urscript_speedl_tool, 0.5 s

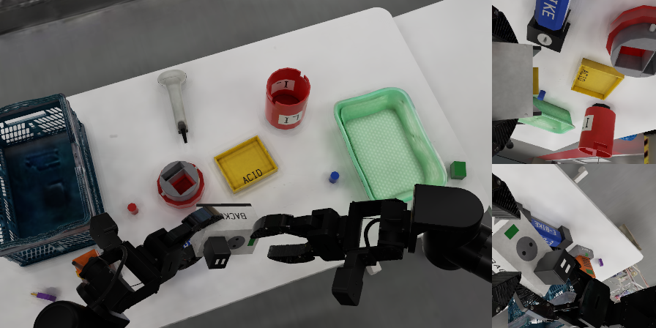R 35 983 224, -83 55 4, -50 -78 39, 60. L -66 1016 258, 64 56 53, 29 -81 51, 72. Camera 1166, 0 93 36, 100 0 0

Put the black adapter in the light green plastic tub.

speedl(in_tool([0.032, 0.060, 0.036, 0.51, 0.18, -0.34]), a=5) # right
rq_move(106) # right
speedl(in_tool([0.014, 0.001, -0.006, 0.08, -0.01, 0.09]), a=5) # left
rq_move(176) # left
